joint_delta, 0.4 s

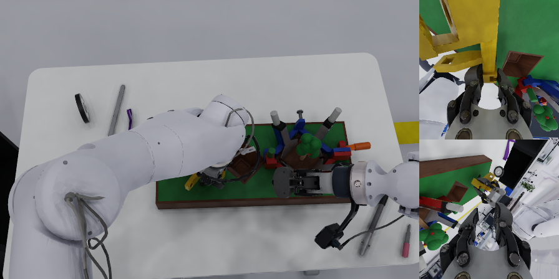R joints 26 -37 -58 -116 -124 14 -11, 379 -87 222, 21 82 -53, -25 57 78, 30. L joints -11 -88 46 -71 -147 52 19, 443 35 102, -1 -1 -100, 79 -61 -1, 27. Camera 139 72 1019, 39 -2 -92, -6 -100 0

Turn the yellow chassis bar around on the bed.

R500500500500500500500501 L492448543559256438625473
